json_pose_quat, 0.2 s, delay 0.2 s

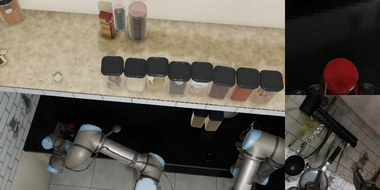R 538 -236 451, 97 -13 23, -24 -80 56, 50. L 353 977 75, 70 -12 -70, -18 -98 0, 43. Camera -325 240 2228, 45 12 -89, 27 -96 0
{"right": {"position": [0.538, -0.236, 0.451], "rotation": [0.283, 0.604, 0.147, 0.730], "gripper": 0.050}, "left": {"position": [0.353, 0.977, 0.075], "rotation": [0.033, 0.919, -0.083, 0.383], "gripper": 0.043}}

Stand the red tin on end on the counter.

{"left": {"position": [0.354, 0.976, 0.061], "rotation": [0.033, 0.919, -0.082, 0.384], "gripper": 0.003}}
